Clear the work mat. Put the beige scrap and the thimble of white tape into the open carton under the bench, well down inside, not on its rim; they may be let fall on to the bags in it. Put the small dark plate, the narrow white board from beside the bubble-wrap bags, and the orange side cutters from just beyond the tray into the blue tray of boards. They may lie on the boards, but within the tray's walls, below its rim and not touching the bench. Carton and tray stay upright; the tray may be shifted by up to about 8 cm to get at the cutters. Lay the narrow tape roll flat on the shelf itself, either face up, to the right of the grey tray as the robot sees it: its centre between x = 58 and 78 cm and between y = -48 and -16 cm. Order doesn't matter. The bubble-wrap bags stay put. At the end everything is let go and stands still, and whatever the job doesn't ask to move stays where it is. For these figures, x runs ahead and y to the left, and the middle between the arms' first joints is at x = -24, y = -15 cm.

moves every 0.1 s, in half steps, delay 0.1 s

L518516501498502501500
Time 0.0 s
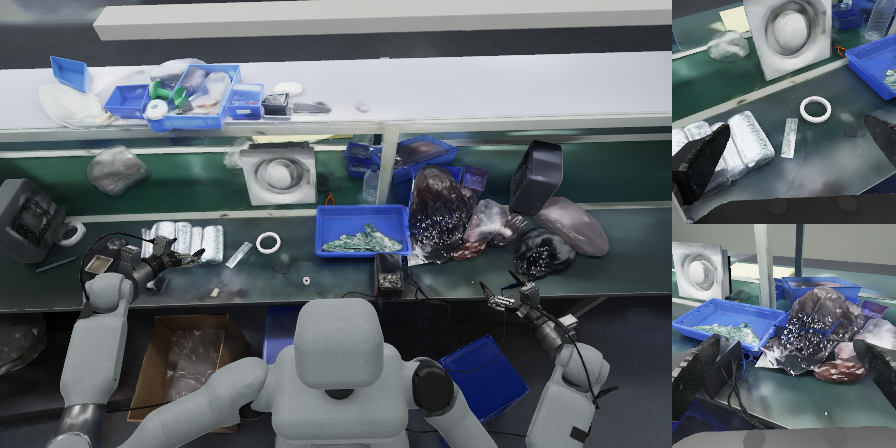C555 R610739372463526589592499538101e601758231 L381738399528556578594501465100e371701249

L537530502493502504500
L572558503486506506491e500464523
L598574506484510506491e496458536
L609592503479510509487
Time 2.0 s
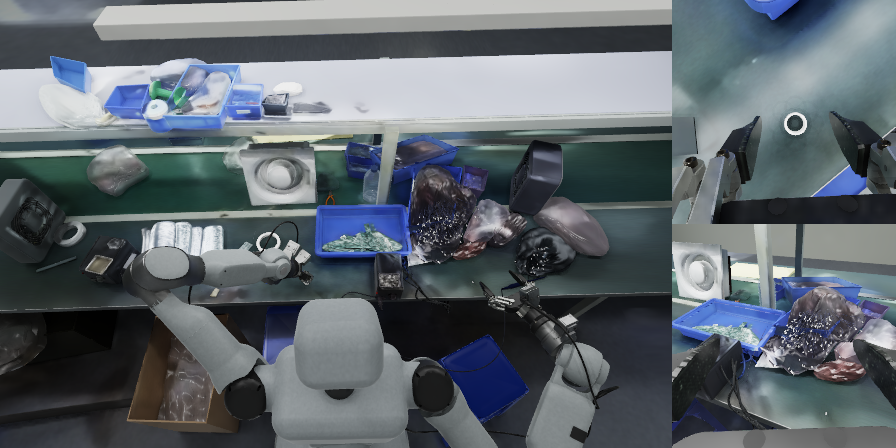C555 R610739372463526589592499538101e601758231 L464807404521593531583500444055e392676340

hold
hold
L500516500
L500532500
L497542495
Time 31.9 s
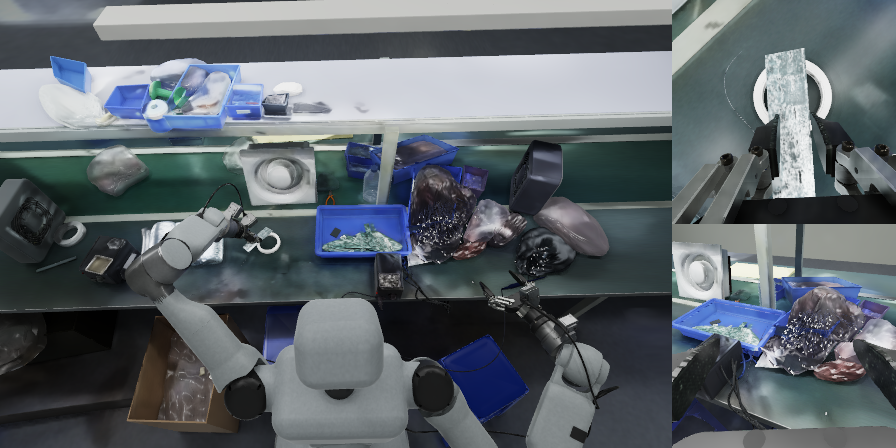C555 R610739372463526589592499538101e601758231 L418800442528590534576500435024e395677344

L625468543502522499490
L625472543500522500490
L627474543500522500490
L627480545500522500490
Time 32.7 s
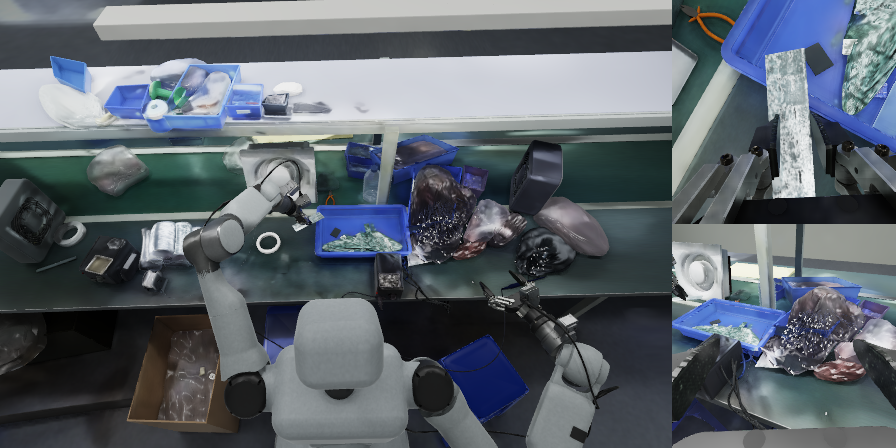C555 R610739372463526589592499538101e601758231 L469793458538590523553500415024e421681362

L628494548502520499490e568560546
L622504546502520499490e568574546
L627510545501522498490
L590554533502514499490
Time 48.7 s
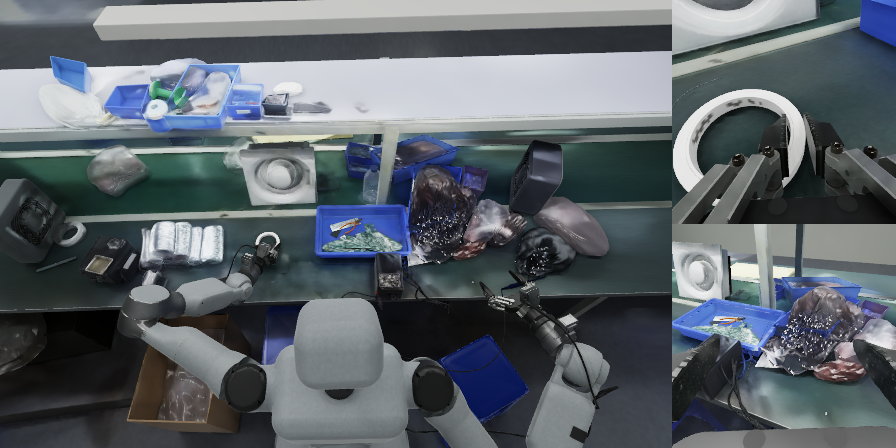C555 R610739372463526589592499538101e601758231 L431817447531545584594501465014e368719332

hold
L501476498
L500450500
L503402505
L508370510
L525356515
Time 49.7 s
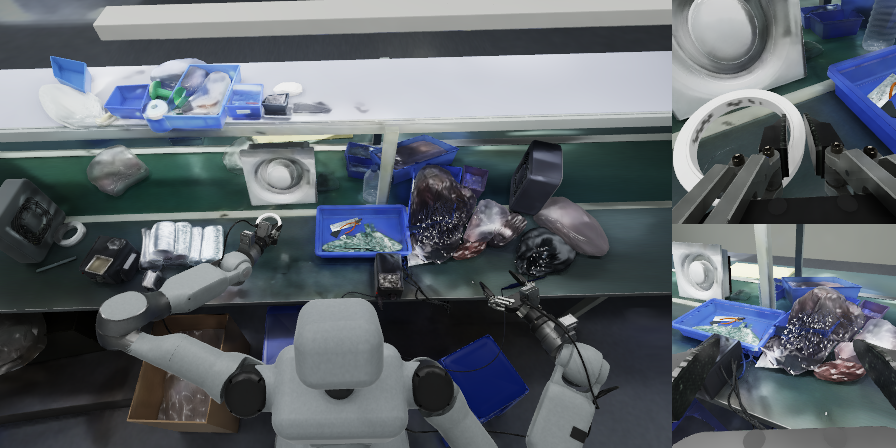C555 R610739372463526589592499538101e601758231 L439782449531546583594500465014e366705322

L576372527507502498490
L576372525506504500490
L574372526508502500490
L572374526509502498490e541434524
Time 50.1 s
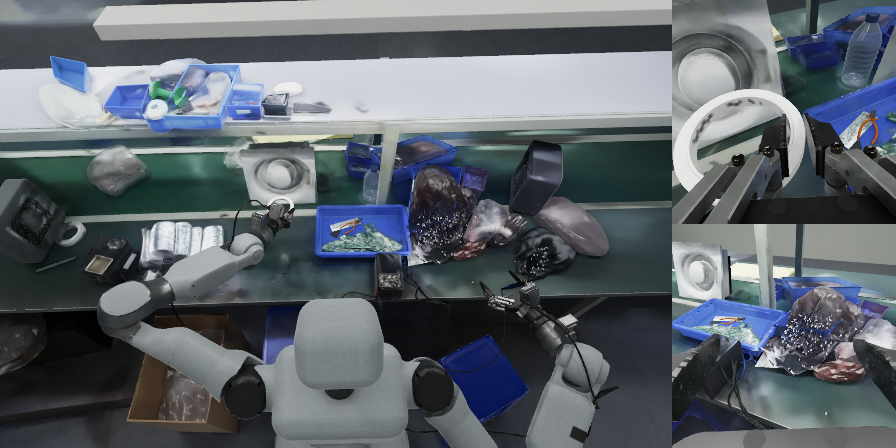C555 R610739372463526589592499538101e601758231 L454760453532545583593500464014e370696327

L572374526507502498490e546430523
L569372529506502500490
L569372529506502500490
L569370527509502498490
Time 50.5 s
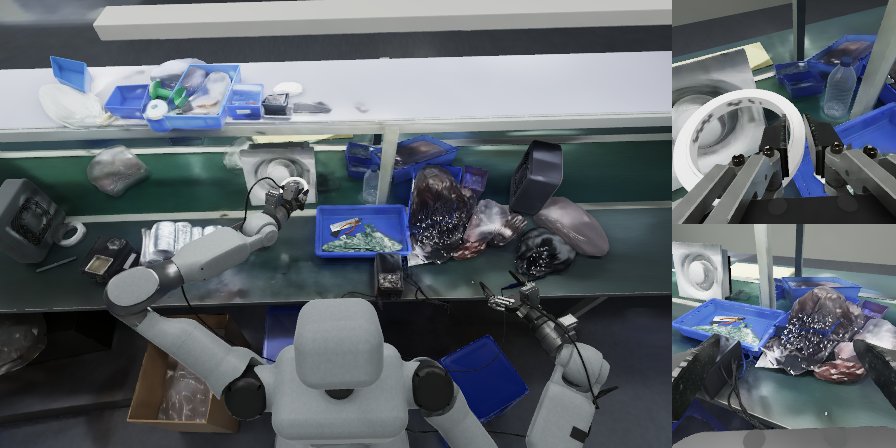C555 R610739372463526589592499538101e601758231 L468739457534543583593500463014e379684332

L569370527509500498490
L569372527507500498490e563436513
L572370526507502498490e568434508
L567370529508500500490
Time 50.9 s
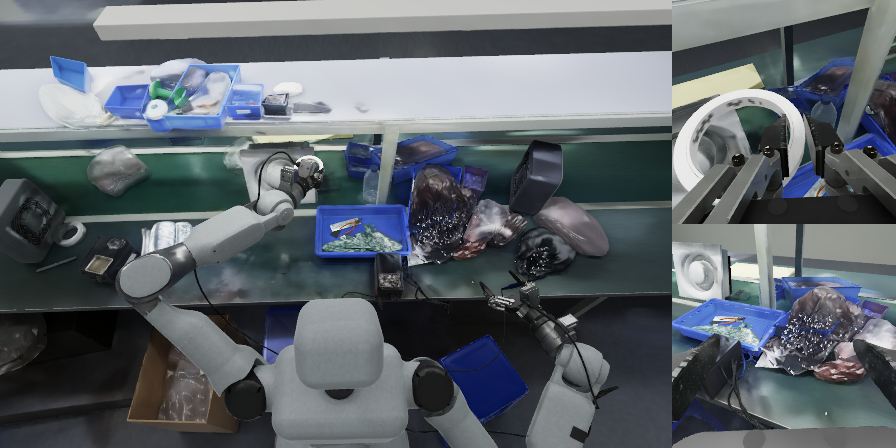C555 R610739372463526589592499538101e601758231 L483717462535541584592500461014e390674336

L566374531507500498490
L572386547507502498490
L574396564507500498490
L570432592
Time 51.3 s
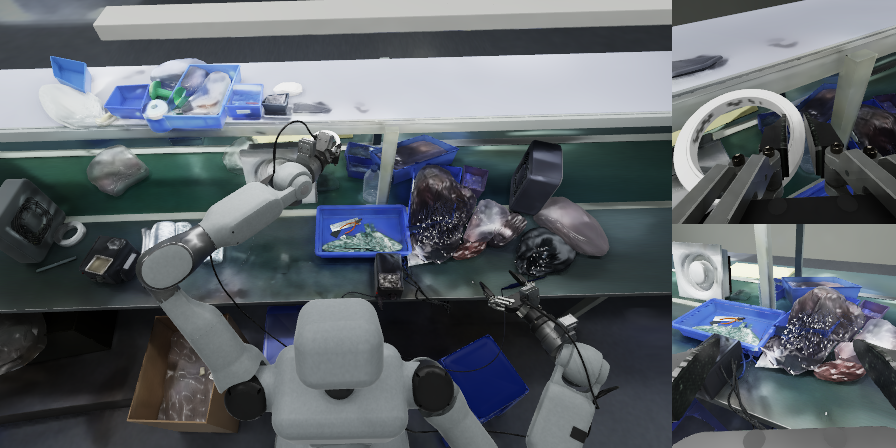C555 R610739372463526589592499538101e601758231 L497696469536539585592501460014e405665340

L565460609
L547490623e605524570
L542502626e607538571
L530512618
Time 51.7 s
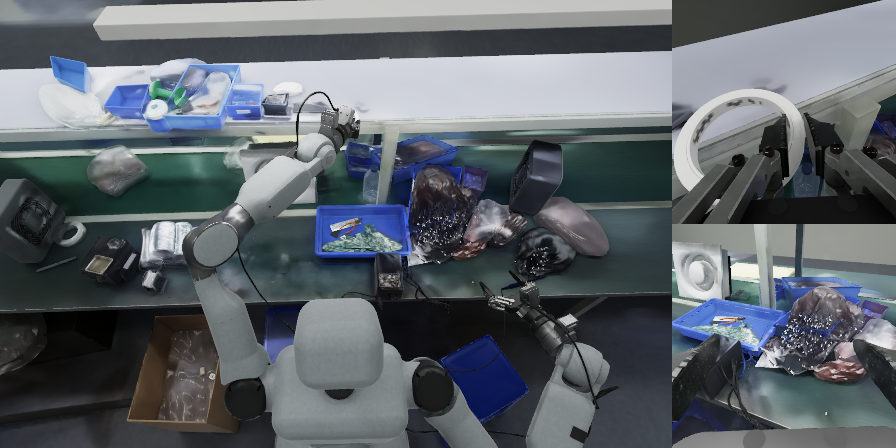C555 R610739372463526589592499538101e601758231 L512691489537538584591501459014e426667353

L528514609
L516512579
L505512551
L498514531
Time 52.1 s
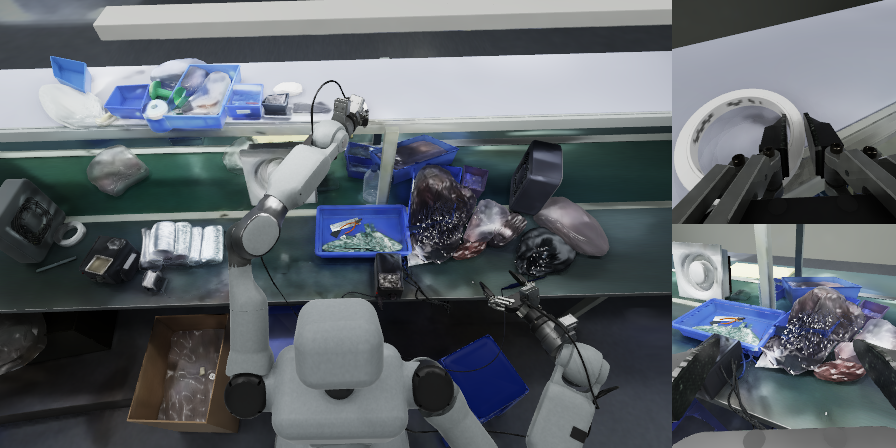C555 R610739372463526589592499538101e601758231 L518696507536538585592501460014e443678364

L504518522
L508510510
L505500504
L502496501501500498515
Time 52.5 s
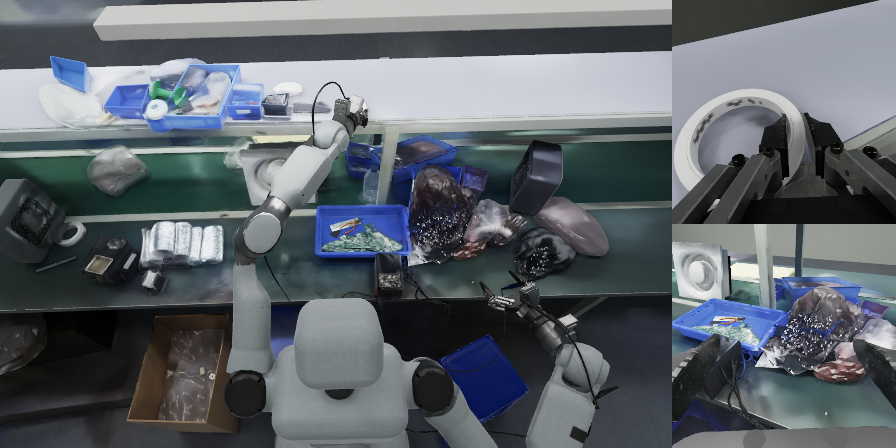C555 R610739372463526589592499538101e601758231 L518698510536538585592501461014e444684368

L500496500501500498515
L499496502501500498513
L499496502
hold
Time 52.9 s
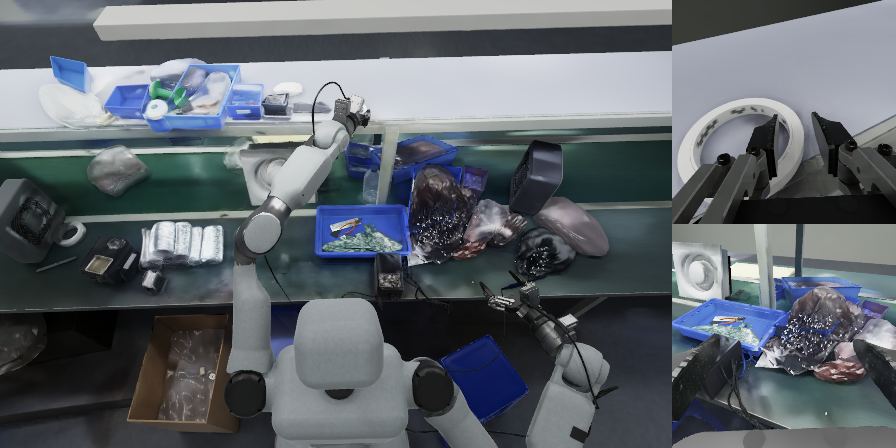C555 R610739372463526589592499538101e601758231 L519699510536538585592500461027e444684368

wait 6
L496482493
L494462484
L481446455502500501515
L471444432502500501515
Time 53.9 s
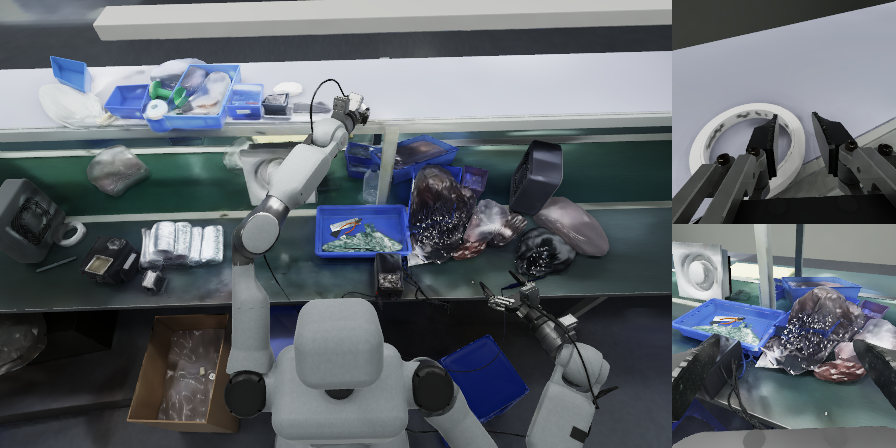C555 R610739372463526589592499538101e601758231 L517694508536538585592500461029e441682366

L468456414500502500529
L474468406499504502521
L482480422499504502523
L489484441500502500513
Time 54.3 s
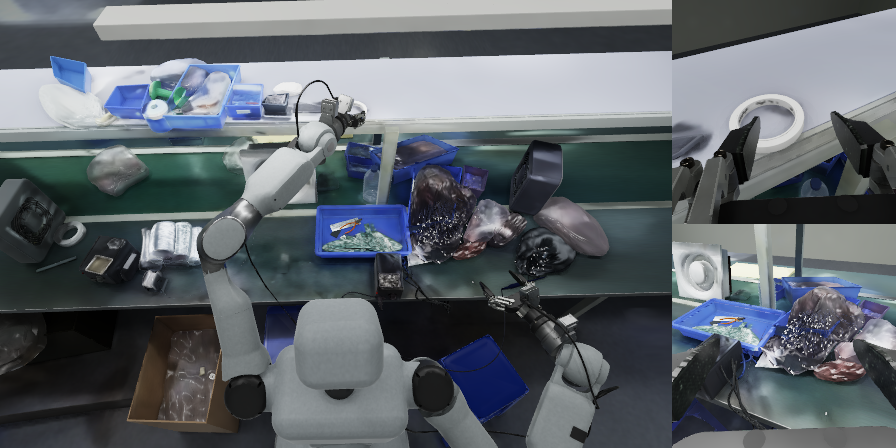C555 R610739372463526589592499538101e601758231 L509686493536537586592500461060e426673358

L496494468500500500507e484478475
L502498486e500484485
hold
L502502499
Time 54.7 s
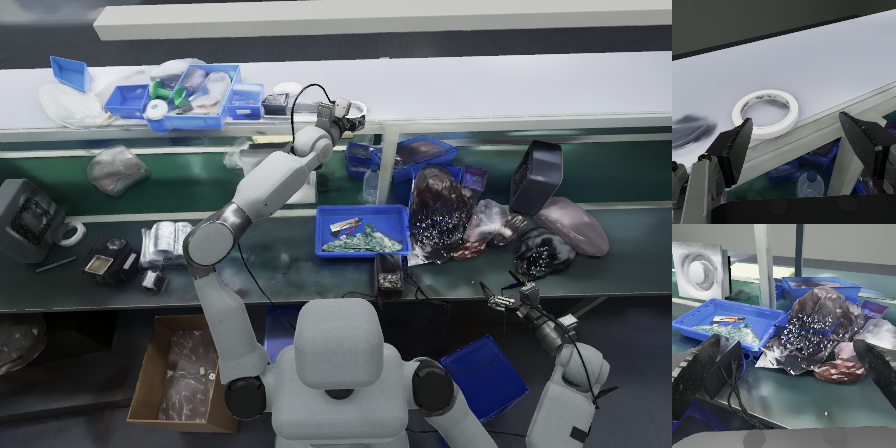C555 R610739372463526589592499538101e601758231 L508684488536537586592500461069e421669354

hold
hold
hold
hold
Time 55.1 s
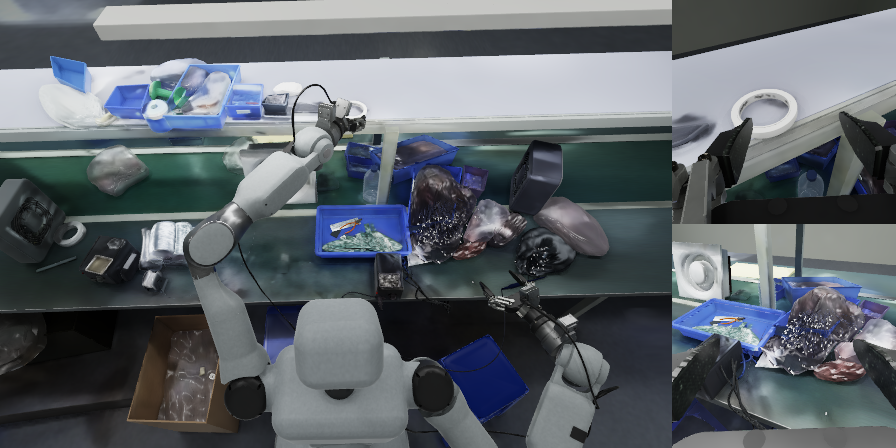C555 R610739372463526589592499538101e601758231 L508684488536537586592500461069e422669354

hold
hold
hold
hold
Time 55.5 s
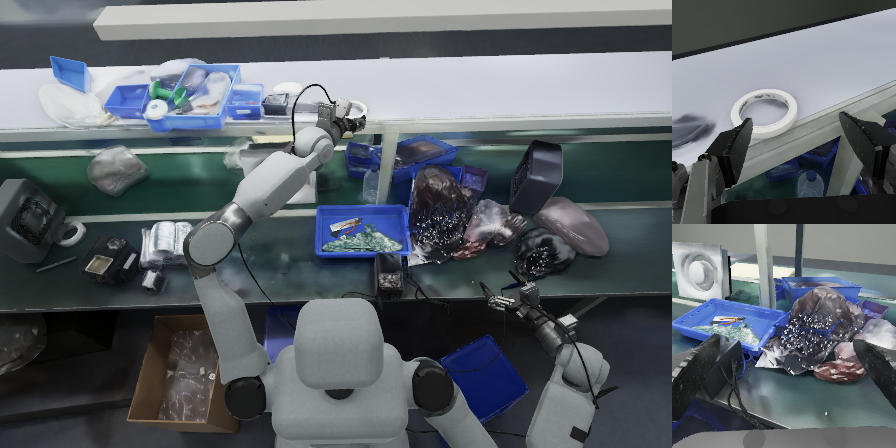C555 R610739372463526589592499538101e601758231 L508684488536537586592500461069e422669354

hold
hold
hold
hold
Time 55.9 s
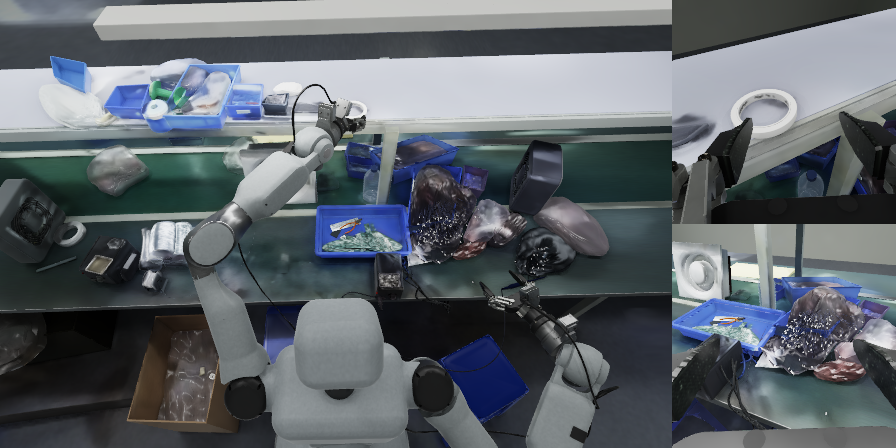C555 R610739372463526589592499538101e601758231 L508684488536537586592500461069e422669354

hold
hold
hold
hold
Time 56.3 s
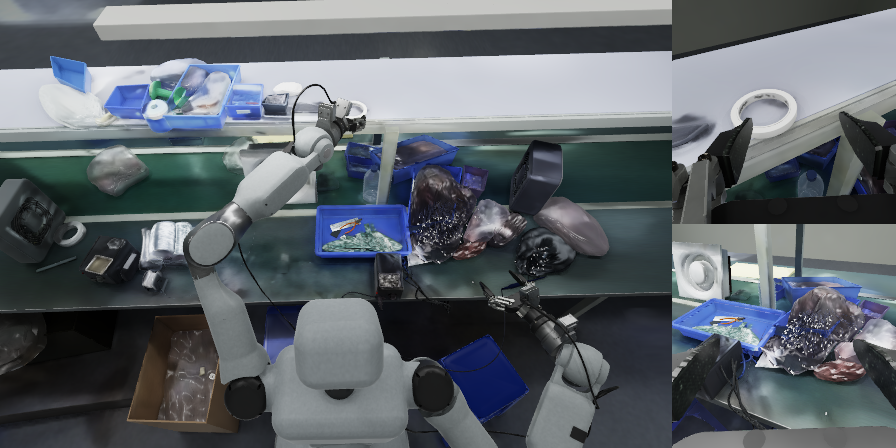C555 R610739372463526589592499538101e601758231 L508684488536537586592500461069e422669354

done
